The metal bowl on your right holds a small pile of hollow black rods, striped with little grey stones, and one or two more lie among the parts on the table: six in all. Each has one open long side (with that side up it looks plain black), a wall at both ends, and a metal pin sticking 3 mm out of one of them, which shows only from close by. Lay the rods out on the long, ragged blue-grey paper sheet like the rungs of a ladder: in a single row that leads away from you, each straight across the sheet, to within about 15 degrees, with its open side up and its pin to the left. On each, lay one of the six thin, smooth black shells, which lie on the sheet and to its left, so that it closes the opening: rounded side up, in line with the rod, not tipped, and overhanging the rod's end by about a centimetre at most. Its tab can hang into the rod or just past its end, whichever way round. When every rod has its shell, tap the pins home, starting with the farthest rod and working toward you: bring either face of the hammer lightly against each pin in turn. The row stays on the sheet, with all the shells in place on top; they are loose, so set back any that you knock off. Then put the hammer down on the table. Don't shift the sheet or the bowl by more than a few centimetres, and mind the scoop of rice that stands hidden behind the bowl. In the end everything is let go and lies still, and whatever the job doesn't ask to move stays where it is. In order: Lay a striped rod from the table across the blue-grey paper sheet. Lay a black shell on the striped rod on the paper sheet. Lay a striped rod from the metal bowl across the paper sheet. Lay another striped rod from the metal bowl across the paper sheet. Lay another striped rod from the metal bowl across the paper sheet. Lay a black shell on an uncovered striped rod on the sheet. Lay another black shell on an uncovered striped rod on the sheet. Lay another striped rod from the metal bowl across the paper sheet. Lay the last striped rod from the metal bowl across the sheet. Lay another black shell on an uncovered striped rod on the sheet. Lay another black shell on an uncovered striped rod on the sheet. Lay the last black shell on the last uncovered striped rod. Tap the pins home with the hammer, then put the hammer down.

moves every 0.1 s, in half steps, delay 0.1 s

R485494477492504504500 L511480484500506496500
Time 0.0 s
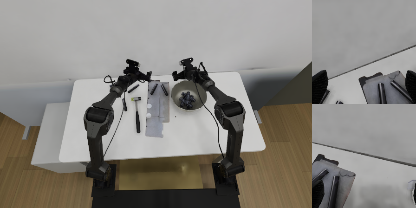C561 R537714423469566568594508534100 L481708423539551576591490460101

R470490457482506509500 L519462471498512494500
R458478416467518513500 L531432437496520490500
R449464388459526514500 L540408412493528488500
R466452368457544512500 L537406388488530489500
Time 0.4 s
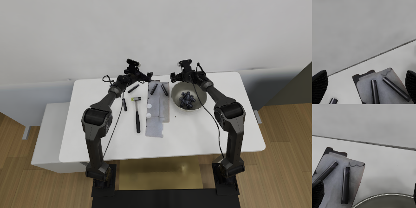C561 R531713412470575559595519524100 L485701415547551572587487452101

R486450361458554508500 L530414375482528493500
R516444365464568502500 L510436364476522501500
R536440368470576497500 L496450360472518507500
R547444394482570495500 L487468357467510513500
